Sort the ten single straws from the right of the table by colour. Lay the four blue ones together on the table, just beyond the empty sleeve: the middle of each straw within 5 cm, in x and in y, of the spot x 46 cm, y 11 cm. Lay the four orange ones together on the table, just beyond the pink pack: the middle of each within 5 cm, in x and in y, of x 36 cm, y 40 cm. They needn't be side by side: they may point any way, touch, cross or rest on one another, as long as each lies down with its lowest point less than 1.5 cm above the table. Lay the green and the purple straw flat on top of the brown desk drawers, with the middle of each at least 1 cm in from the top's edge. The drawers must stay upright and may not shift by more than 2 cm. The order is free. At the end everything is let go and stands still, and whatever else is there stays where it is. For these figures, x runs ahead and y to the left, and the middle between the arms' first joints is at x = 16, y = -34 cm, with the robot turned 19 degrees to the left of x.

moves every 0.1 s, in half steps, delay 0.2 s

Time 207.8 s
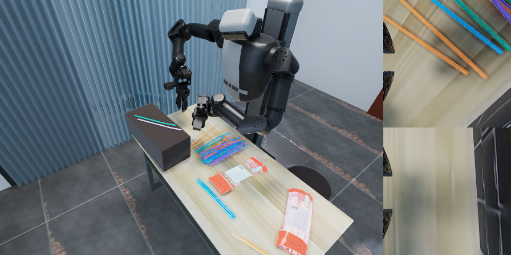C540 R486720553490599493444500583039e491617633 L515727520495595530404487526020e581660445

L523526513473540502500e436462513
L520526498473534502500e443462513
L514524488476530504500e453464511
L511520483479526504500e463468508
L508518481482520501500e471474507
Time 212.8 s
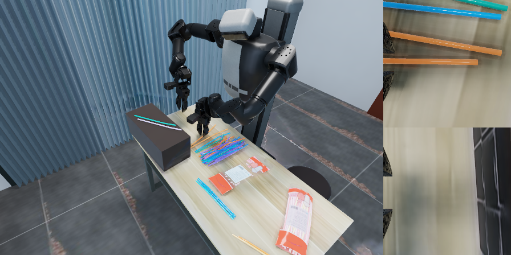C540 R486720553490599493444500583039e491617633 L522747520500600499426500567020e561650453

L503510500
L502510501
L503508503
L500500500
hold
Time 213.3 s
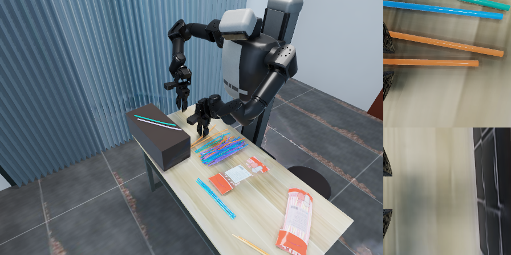C540 R486720553490599493444500583039e491617633 L522748520500600499426500567021e562651453

hold
hold
L500502500500500500479
L500502500500500500479
L500500500500500500486
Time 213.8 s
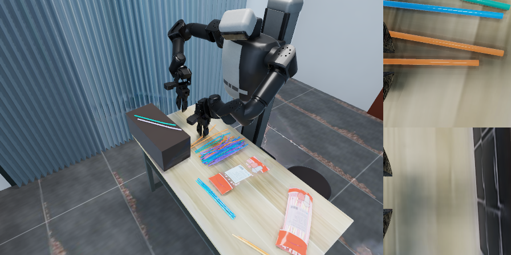C540 R486720553490599493444500583039e491617633 L522748520500600499426500567015e562651453

L502500501500500500495
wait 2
L502482501
L502464501
L505438481505498507496
L508420461510494510496
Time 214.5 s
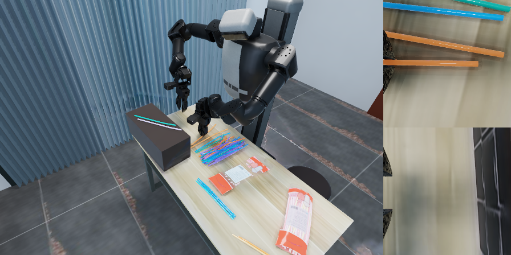C540 R486720553490599493444500583039e491617633 L522746520500600499426501567005e565650449

L519420431517490517496
L524424416522488523496
L535430402522484523496
L534428407522486523496
L530432411522486523496
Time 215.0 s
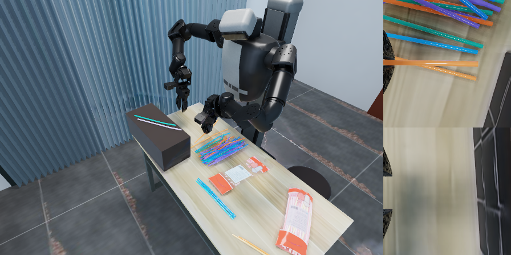C540 R486720553490599493444500583039e491617633 L526729506486598512422481560005e579642431

L526436416522484523496
L516462448511490512496
L506486477
L499494502
hold
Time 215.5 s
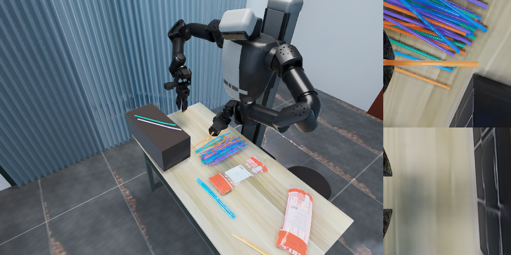C540 R486720553490599493444500583039e491617633 L532716489469592525422460548005e611630417

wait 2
L495500493500498500495e503500500
L482508478500492500495e504504501
L466518452499486502495e507510503
L452526426499478502495e511516506
L443532398497470500495e515520507
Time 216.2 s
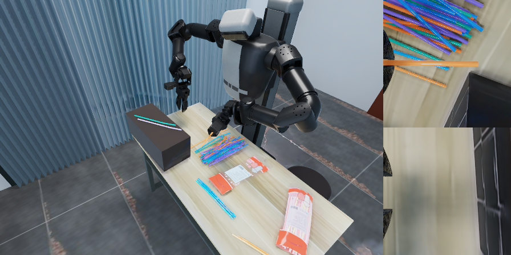C540 R486720553490599493444501583039e491617633 L529717485467591524420460545005e612631417

L440536370497464500495e517522508
L445538348497458500495e521524509
L456542321496452499495e524526512
L476544304497446497495e528526513
L503546285500442497495e533524513
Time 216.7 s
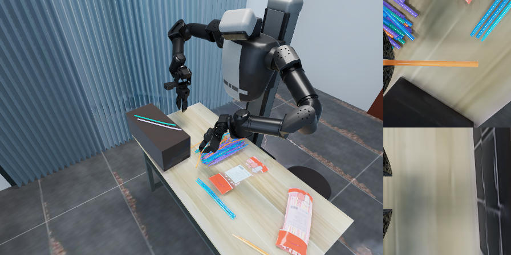C540 R486720553490599493444501583039e491617633 L515726453462592510410460518005e617636419

L532546275500440497495e536520513
L564546267501438496495e537518514
L593542272501436496495e537516514
L624538279499436494495e537512514
L647534297499438494495e537510514
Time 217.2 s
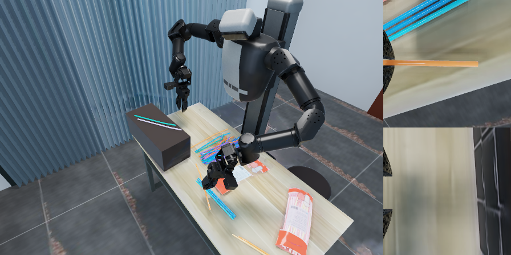C540 R486720553490599493444501583039e491617633 L522735404463593493411463475006e623641422

L662530320500442497495e537506514
L671524345500446497495e536504513
L669518369498450496495e531502509
L652510396498458496495e527500508
L631506423500466497495e521500506
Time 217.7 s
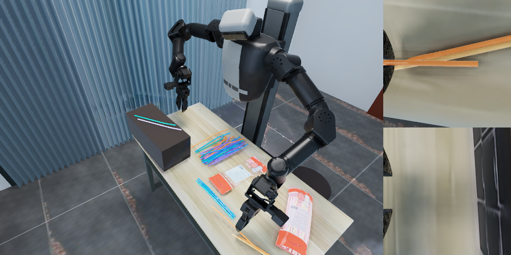C540 R486720553490599493444501583039e491617633 L563743355475594476436465432006e633643425

L599504446500474497495e516500505
L562504470498484499495e510500503
L526502490500494500495e506500502
L510502498
L504500498
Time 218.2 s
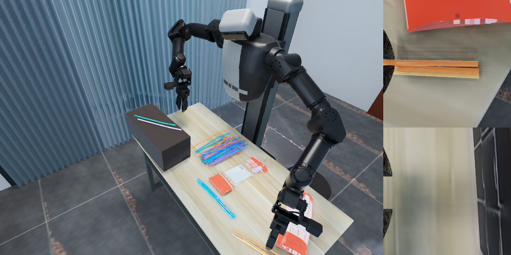C540 R486720553490599493444501583039e491617633 L583743344481594471449466421006e636642427

hold
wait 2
L503514500
L502526501
L500520503
L499506502500500500514
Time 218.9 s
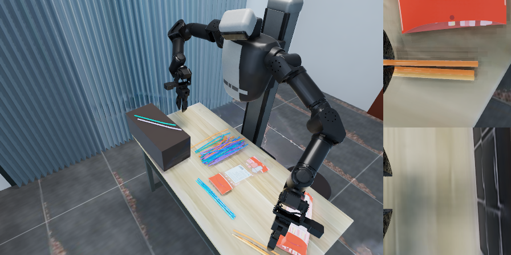C540 R486720553490599493444501583039e491617633 L584745343482594471449466421006e636643427

L500500497500500500509e498510506
L500500497500500500507e499510507
hold
hold
hold
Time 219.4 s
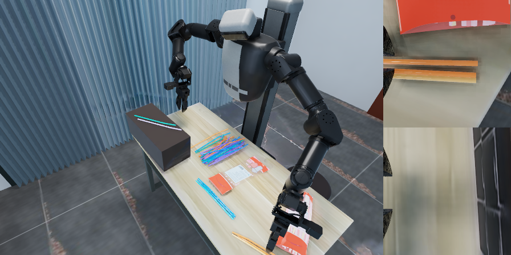C540 R486720553490599493444501583039e491617633 L583747344481594472449466421013e634645428

hold
L500482500
L500464500
L492436517499500502508
L483420537497500500508
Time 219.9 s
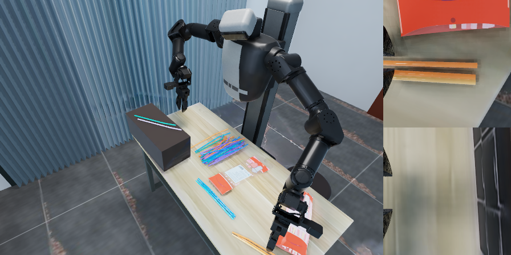C540 R486720553490599493444501583039e491617633 L583744344482594472449466421013e638644428

L469422567498504499506e560476518
L461428584e551494526
L455432595
L454428589
L454428589e523506519
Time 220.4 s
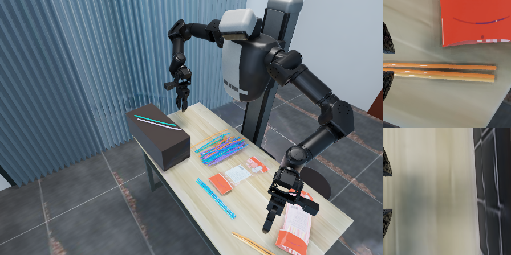C540 R486720553490599493444501583039e491617633 L577725360482594471450466420020e649638431

L456430590e515514517
L453432593
L455428592
L458432584
L459438580
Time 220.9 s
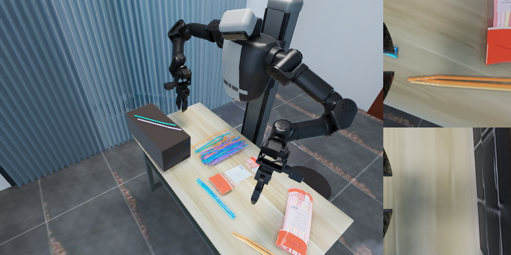C540 R486720553490599493444501583039e491617633 L568708382483594471450466420020e652636432

L474464546
L486486514
hold
hold
hold
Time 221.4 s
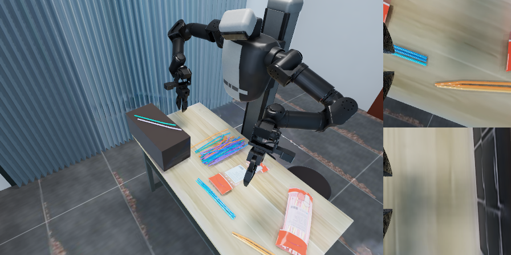C540 R486720553490599493444501583039e491617633 L562701392482594471449466421020e650634429

hold
L499502502e500502500
L495510509503502500500e497508503
L490522522507504501500e496516505
L482536535512506502500e492526507
L474546551514510501500e488534508
L466554565514512501500e481540511
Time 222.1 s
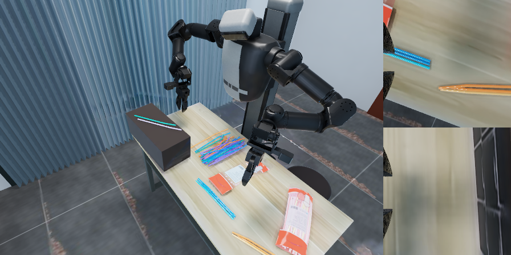C540 R486720553490599493444501583039e491617633 L561704396481595476447469421020e649637430

L455558579517516501500e474546510
L444562596522520502500e467550512
L434560611520524503500e460552514
L426556628520530503500e453554514
L418550644522536505500e443552513
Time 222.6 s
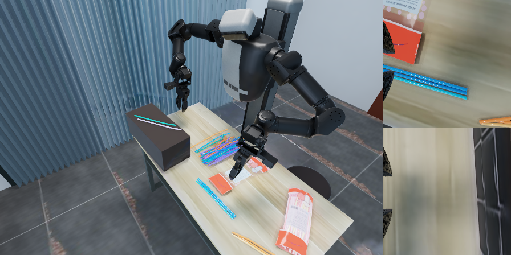C540 R486720553490599493444501583039e491617633 L550717414477597491437479425020e643646432

L412542655521540506500e433550513
L412534668518544507500e423546513
L416524676513548506500e413540512
L423514682511554506500e406534512
L436508682509558505500e402524511
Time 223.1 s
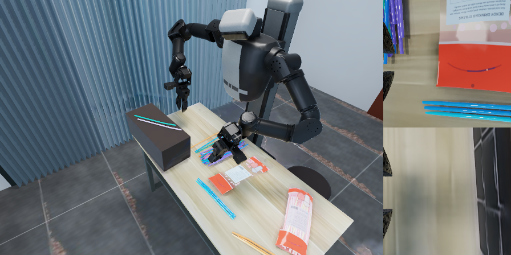C540 R486720553490599493444501583039e491617633 L528729456475595518414486452020e625658436

L453504677503560505500e400516510
L468502664498562506500e400506510
L485504652495564503500e400498512
L501510634490562502500e402490511
L512514612486560504500e407480510
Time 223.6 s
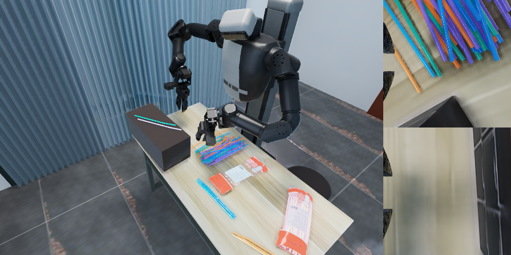C540 R486720553490599493444501583039e491617633 L517730495483594531401483496020e604662438

L525520587482560503500e413474510
L530526562479556504500e417470511
L533530539478552502500e424468511
L532532518476548501500e432466512
L530530501474542500500e440466511
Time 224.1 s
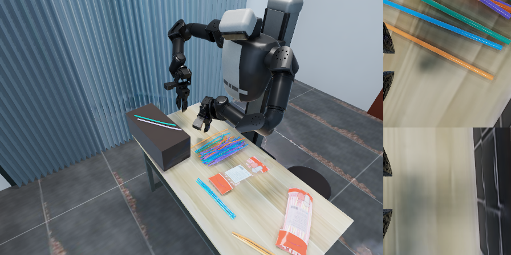C540 R486720553490599493444501583039e491617633 L523735519496598521416485552020e580656441

L524528489477538500500e448468510
L521526483480532499500e460472509
L515520478483524499500e468476508
L511514483487518500500e477482507
L504508488492510501500e486488504
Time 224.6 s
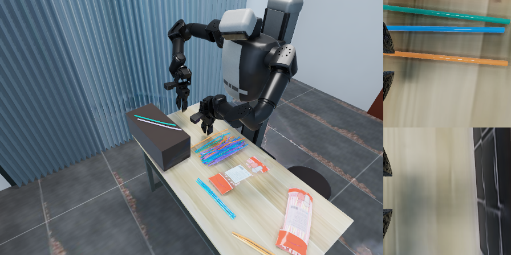C540 R486720553490599493444501583039e491617633 L529742516500600503435498576020e569650443

L503504497e493496502
hold
hold
hold
hold
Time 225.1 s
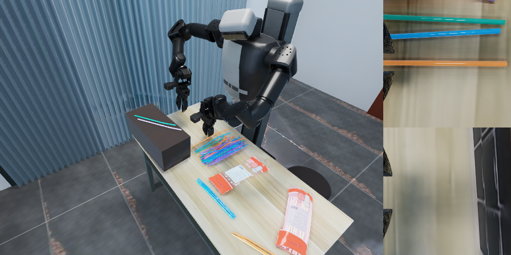C540 R486720553490599493444501583039e491617633 L530743515500600500439500579020e566648444

L497512500
L497524497500498500500
L500518500
L503514503
L502514504
L503516503
L503512503
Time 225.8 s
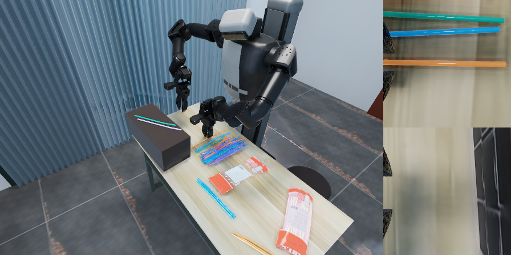C540 R486720553490599493444501583039e491617633 L529747514500600499438500578020e566649445

L502506504503500500479
L502502504503500500479
L503502503500500500487
L503500503500500500495
L503500503500500500495
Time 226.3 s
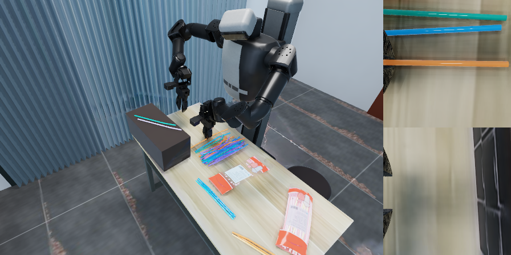C540 R486720553490599493444501583039e491617633 L529748514500600500438500579006e567649445

L503500503501500498495
L502482501
L500464500
L502438481505498507495
L507420459510494510495
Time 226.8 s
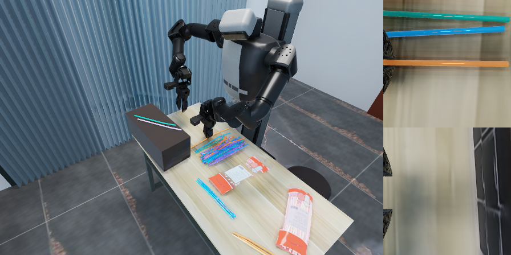C540 R486720553490599493444501583039e491617633 L530745515501600500438500579006e570647441

L518420430517488514495
L520424414526486518495e619430390
L528430402526484518495e648422398
L527428399523484519495
L529428403526482518495
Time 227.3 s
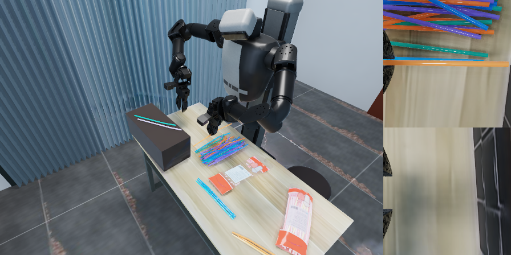C540 R486720553490599493444501583039e491617633 L535727499487598518433478571006e591635424

L524428399525482520495
L523428398523482519495
L523428398523482519495
L519434400522482518495
L519442403520482516495
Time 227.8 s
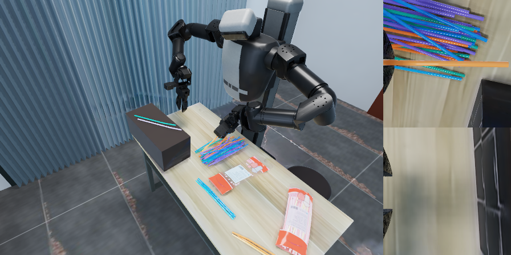C540 R486720553490599493444501583039e491617633 L543709478469587538431451553006e628619416

L508466439510488510495
L498490470500494503495
L497496497
hold
L497498497
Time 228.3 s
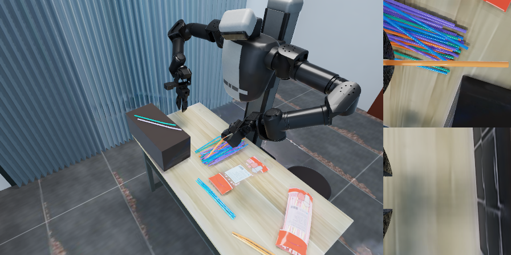C540 R486720553490599493444501583039e491617633 L545702466460581543431442543006e645613421

L497498497
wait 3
L496502492500498500495e500500500
L486510466497490497495e496502499
L473522432494480498495e491504495
L462532398491472495495e485508493
L457540365491462492495e479512491
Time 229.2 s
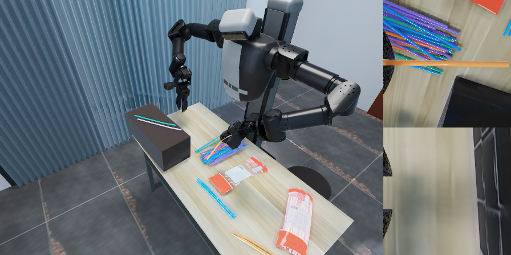C540 R486720553490599493444501583039e491617633 L543703461458582540428443541006e644613420

L454542340491454492495e476518491
L462546321491448492495e477526494
L475550308492442494495e478532495
L495554299495438493495e480538499
L520558296496434492495e485542503
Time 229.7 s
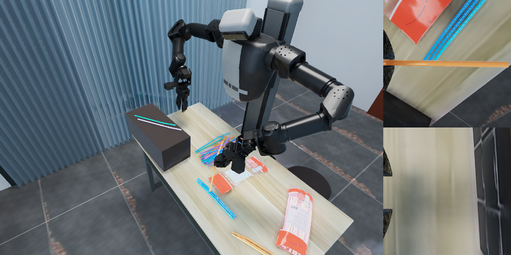C540 R486720553490599493444501583039e491617633 L531714417452587512414451509006e638618419

L550560300496428492495e489544507
L582566315499428492495e497544510
L614570335503428490495e500544513
L638572357504430488495e505542517
L651570385506436489495e509540517
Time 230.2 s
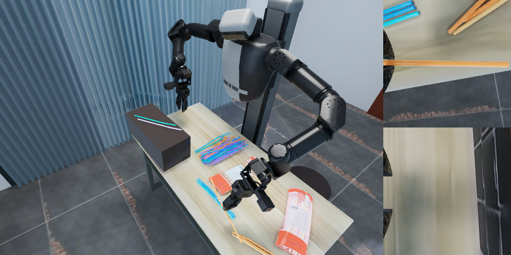C540 R486720553490599493444501583039e491617633 L546728368461590482421457456006e636628420

L653564412506442489495e512534517
L641554436505452491495e512526514
L610538462503464493495e510518513
L570524479502478494495e507512508
L527510496501492498495e502506504
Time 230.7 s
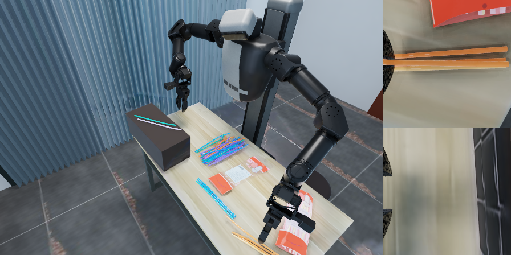C540 R486720553490599493444501583039e491617633 L581742347480594471447465423006e638635424

L507504501
hold
hold
hold
L500514503
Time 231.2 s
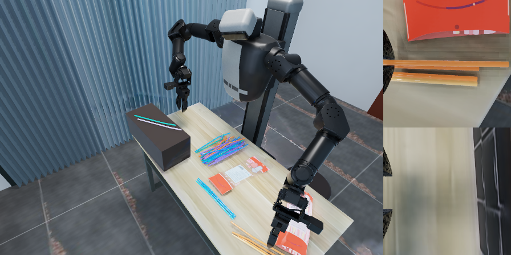C540 R486720553490599493444501583039e491617633 L584743346481594471449466421006e638637424

L499526502
L499520502
L500506500500500500514
L500498497500500500509e502514507
L500498497500500500507e502514507
hold
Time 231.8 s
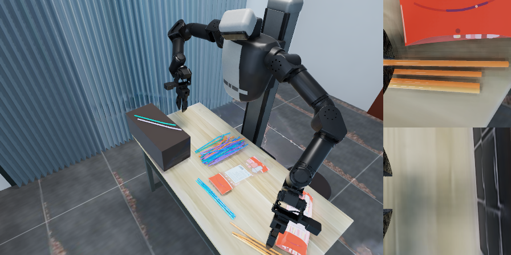C540 R486720553490599493444501583039e491617633 L584747346482594471449466421009e637639425

hold
hold
hold
L501482498
L502466501
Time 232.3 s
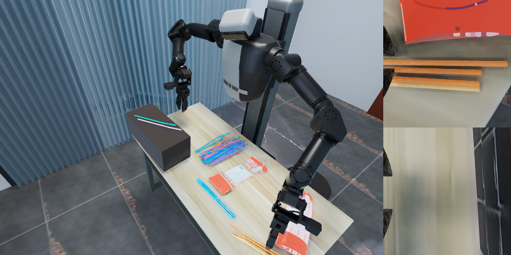C540 R486720553490599493444501583039e491617633 L584746346481594471449465421013e638639426

L492438519498500499508
L483422540498502499508e550444499
L466422568500504500506e551452507
L461428584
L455430595
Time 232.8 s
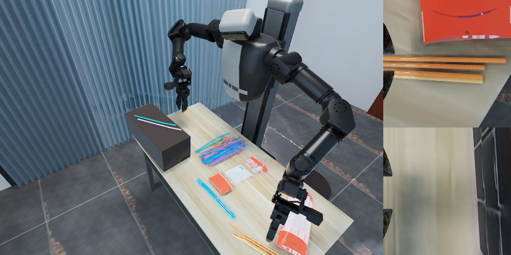C540 R486720553490599493444501583039e491617633 L582732353483594471450466420020e645630425

L456430593
L455430592
L455428592e518520519
L455428592e512530517
L449432595
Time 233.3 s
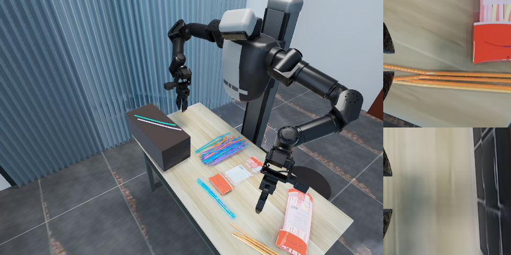C540 R486720553490599493444501583039e491617633 L572715375484594471449466421020e651624427

L452432585
L458436581
L474462548e485506493
L486484514e497516503
L498504506
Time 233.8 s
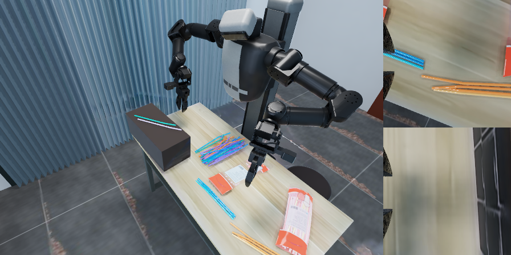C540 R486720553490599493444501583039e491617633 L563700394482594470449465421020e650625426

hold
hold
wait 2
L497500500e502502501
L497508507503502500500e500506503
L494522521507504501500e501514506
